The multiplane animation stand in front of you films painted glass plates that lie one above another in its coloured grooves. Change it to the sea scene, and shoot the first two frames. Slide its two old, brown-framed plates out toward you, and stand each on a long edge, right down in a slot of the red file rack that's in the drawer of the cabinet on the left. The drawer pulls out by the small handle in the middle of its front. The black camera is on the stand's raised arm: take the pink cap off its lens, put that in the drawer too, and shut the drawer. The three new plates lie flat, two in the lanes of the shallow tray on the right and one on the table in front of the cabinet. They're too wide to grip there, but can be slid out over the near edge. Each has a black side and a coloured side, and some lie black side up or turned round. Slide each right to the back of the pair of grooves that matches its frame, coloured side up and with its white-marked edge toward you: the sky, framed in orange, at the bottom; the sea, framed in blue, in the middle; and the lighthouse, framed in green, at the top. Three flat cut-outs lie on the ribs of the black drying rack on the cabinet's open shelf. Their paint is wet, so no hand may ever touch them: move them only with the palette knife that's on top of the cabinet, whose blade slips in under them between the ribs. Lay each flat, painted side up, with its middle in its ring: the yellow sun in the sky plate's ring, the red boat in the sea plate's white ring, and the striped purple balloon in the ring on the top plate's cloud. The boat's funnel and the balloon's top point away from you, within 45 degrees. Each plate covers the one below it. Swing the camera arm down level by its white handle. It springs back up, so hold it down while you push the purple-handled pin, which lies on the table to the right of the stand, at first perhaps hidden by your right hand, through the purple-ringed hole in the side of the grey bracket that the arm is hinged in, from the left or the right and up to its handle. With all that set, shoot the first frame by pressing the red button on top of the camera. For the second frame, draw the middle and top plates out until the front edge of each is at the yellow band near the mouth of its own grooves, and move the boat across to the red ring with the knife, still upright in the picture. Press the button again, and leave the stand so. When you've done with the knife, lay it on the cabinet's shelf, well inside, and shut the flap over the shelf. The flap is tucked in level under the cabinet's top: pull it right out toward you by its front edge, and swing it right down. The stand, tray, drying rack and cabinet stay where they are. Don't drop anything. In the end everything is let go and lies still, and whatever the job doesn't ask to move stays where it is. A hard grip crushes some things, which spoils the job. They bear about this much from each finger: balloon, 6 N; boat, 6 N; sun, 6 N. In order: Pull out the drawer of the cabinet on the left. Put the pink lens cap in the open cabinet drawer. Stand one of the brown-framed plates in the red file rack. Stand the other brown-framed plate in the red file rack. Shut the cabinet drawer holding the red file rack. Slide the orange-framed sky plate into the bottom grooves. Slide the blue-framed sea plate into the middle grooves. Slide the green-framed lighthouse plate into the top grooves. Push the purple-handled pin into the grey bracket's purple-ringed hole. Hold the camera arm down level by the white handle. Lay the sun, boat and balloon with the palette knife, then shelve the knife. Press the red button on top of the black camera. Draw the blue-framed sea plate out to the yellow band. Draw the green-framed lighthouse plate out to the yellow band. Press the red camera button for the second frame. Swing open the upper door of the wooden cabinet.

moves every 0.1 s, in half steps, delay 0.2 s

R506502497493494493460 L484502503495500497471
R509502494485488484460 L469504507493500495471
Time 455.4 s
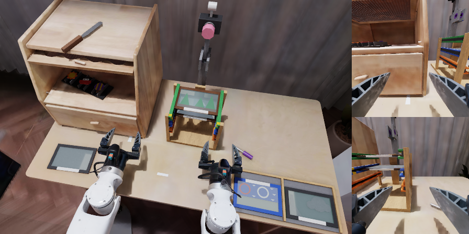C556 R540693349509511599599502490080e526671207 L452693362515511598599504484081e426671221

R524500488475478470460 L434504515487498492483
R530502483465470459471 L412508520480496489500
R547502476459466450483 L391502526478496487500
R552502473457460446494 L385504527475496484500
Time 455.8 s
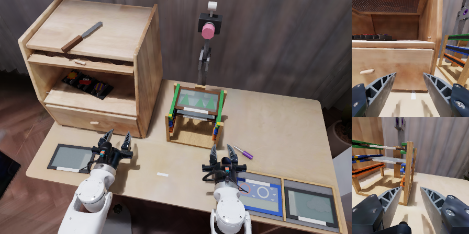C556 R544695345497532595597479510028e541668206 L439696364516523596599495485058e422671224

R573508466458456442500 L393500530480494487500
R588516457460456442500 L413500528484496490500
R599528449458456442500 L442504528489498494500
R605534446458454442500 L458502531491496495500
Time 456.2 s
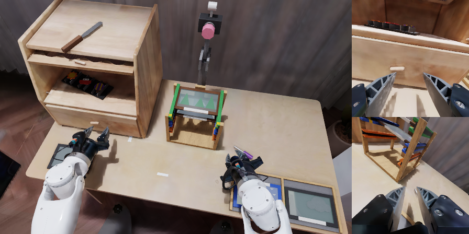C556 R559699337488563577573453550025e568657209 L420697369516535592598484489058e417671230

R588532457457456446500 L486504529
R568530467453460449500 L498500527
R541520481459468458500 L502502514
R527514490464476465500 L501500506
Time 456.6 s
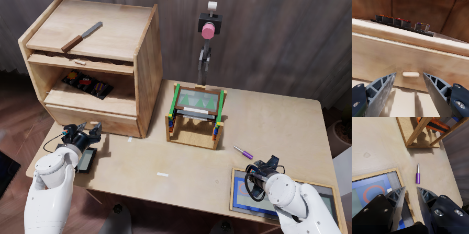C556 R575706328497587549534455582025e586642217 L417697374515538591598482491058e415672236

R513510496474484478500
R509504503484488486500
R504502501493494493500
hold
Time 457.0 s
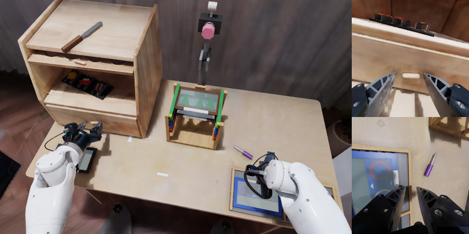C556 R578708326506594534519465592025e590637226 L417697375515538591598482491058e415672237

hold
hold
L501498504500500502490
L501498506502502502490
L498498502502502500460
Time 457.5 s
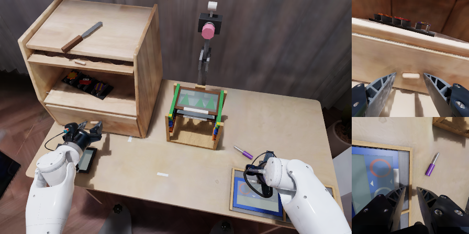C556 R578708326506594533518466592025e590637227 L417697375515538591598482491054e415672237

L498500500500500500460
L498500500500500498461
L498500500500500498461
L498500500500500500461
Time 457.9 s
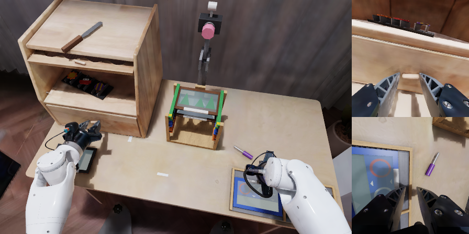C556 R578708326507594534518466592025e590637227 L417697376516537591598483490040e414672237

L494500475
L490500451
L484500417
L481500398
